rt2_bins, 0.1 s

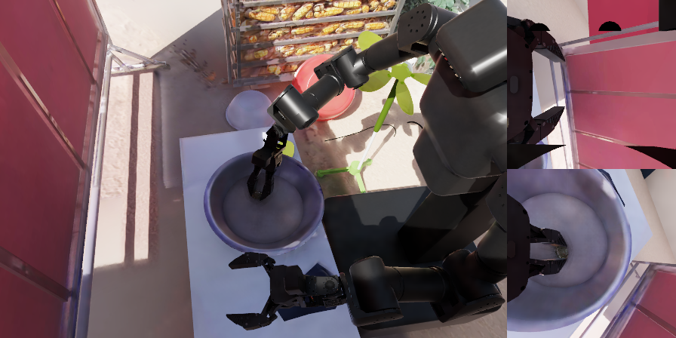R 458 -132 66, 25 35 -90, 81 -59 -1, 31. L 593 246 276, 95 -12 -28, -13 -99 0, 108. Camera 556 480 1081, -8 -58 -81, -99 12 1

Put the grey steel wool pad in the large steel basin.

0 128 128 128 129 127 128 117 128 128 128 128 128 128 0
